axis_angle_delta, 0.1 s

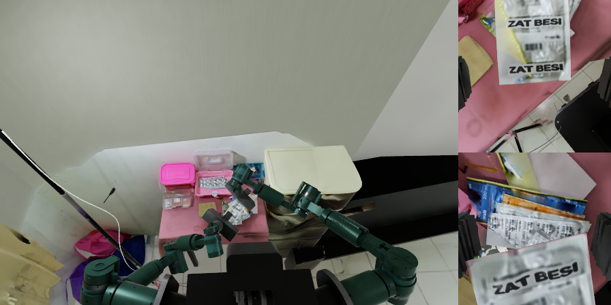R 455 -25 118, 26 -15 -95, -76 -64 -11, 67. L 339 63 149, 48 -17 -86, -63 -75 -20, 80. Camera -126 46 1221, 63 -1 -77, -4 -100 -2

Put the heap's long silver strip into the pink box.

right position: -0.6 0.2 0.2; rotation: -0.01 -0.23 -0.97 2.5; gripper: 6.4
left position: 0.0 0.0 0.0; rotation: 0.19 -0.96 -0.20 0.1; gripper: 8.0
